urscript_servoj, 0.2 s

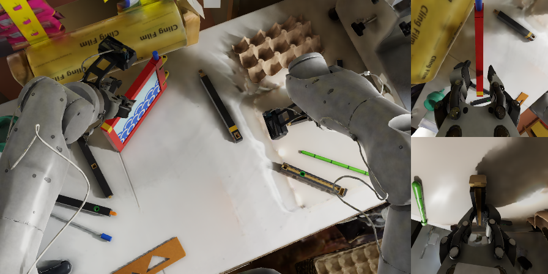R joints 49 -73 -89 -83 -9 -45 22, 459 -403 13, -2 -26 -97, 100 -9 1, 19. L joints 145 80 -142 -53 -37 -24 -49, 607 22 178, 30 -41 -86, -82 -57 -2, 35. Camera 200 2 1063, 28 -12 -95, -39 -92 0
servoj([0.8490, -1.2722, -1.5510, -1.4420, -0.1587, -0.7929, 0.3908]) # right
rq_move(214) # right
servoj([2.5271, 1.3989, -2.4736, -0.9291, -0.6377, -0.4160, -0.8525]) # left
rq_move(181) # left

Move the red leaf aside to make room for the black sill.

rq_move(247) # right
servoj([2.5112, 1.3867, -2.4781, -0.9399, -0.6453, -0.4168, -0.8632]) # left
rq_move(178) # left
